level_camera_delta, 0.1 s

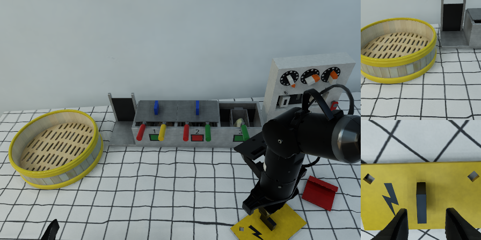R 155 510 253, 3 100 -5, 84 0 54, 29. L -273 399 170, 1 27 96, 100 2 -2, 100. Camera 564, -4 70 71, 100 5 0

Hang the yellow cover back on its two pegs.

R499500495498499499501 L500500500
